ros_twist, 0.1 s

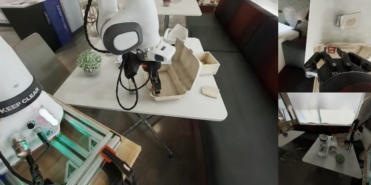R 373 -224 35, 12 -15 -98, 77 64 -1, 50. Camera -40 -398 442, 60 38 -70, 51 -86 -2

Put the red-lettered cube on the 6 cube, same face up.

twist: {linear: {x: 0.000, y: 0.000, z: 0.000}, angular: {x: 0.00, y: 0.00, z: 0.00}}
gripper: {position: 0.050}
